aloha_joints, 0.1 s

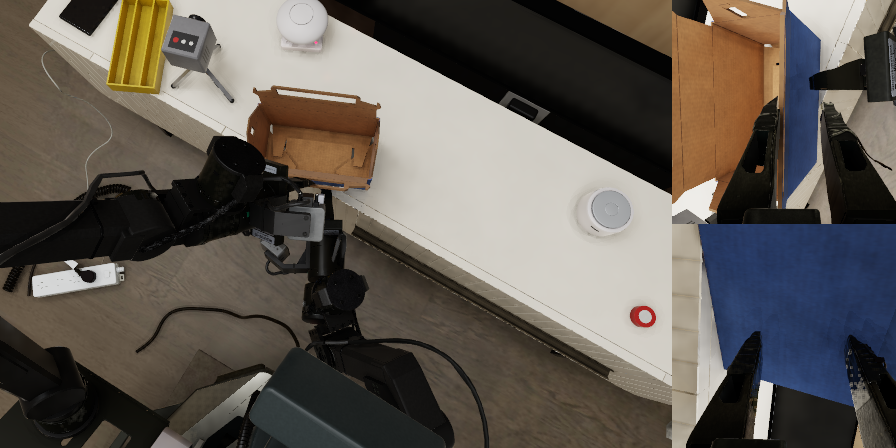R joints 55 149 -92 -76 -27 -110, 435 152 77, 85 49 -19, 17 9 98, 50. L joints -29 81 -56 -6 6 58, 398 164 202, 61 -36 -71, -79 -35 -50, 24. Camera 277 43 869, 15 9 -98, 51 -86 0
[-0.509, 1.422, -0.984, -0.101, 0.112, 1.013, 0.24, 0.951, 2.603, -1.603, -1.330, -0.465, -1.926, 0.50]

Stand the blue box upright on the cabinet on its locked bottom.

[-0.504, 1.407, -1.110, 0.055, 0.090, 0.989, 0.25, 0.951, 2.603, -1.603, -1.330, -0.465, -1.926, 0.50]
